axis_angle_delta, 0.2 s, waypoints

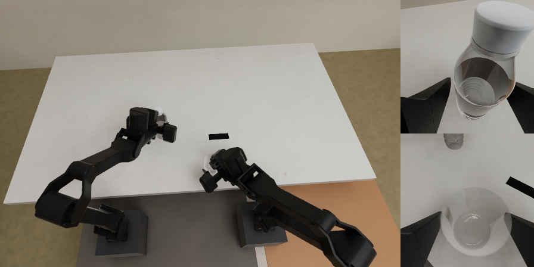R 202 -92 58, 60 47 -65, 61 -79 -1, 80. L 374 104 99, 76 -29 -58, -36 -93 1, 64. Camera -133 -32 856, 51 -2 -86, -7 -100 -1

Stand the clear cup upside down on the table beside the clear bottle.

right position: 0.0 0.1 0.1; rotation: 0.84 0.24 0.49 0.4; gripper: 8.0
left position: 0.0 0.1 -0.1; gripper: 6.5
